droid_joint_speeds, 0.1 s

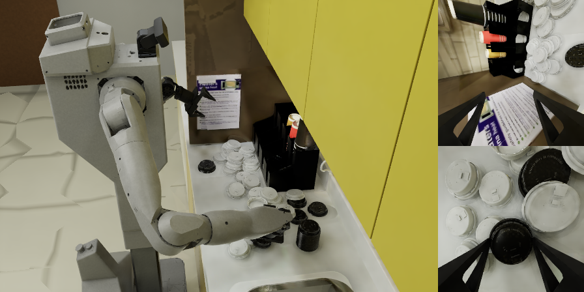R joints -27 -61 50 89 -11 -18 72, 470 -321 28, -17 48 -86, 97 -8 -24, 77. L joints -34 3 4 -158 -85 2 66, 335 231 301, 84 -1 -55, -55 1 -84, 88. Camera 126 -1529 1305, 12 82 -56, 99 -15 0

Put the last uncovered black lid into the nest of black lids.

[-0.04, -0.14, -0.08, 0.25, -0.08, -0.20, 0.11, 0.19, 0.00, 0.00, 0.00, 0.00, 0.00, 0.00, 0.00, 0.00]
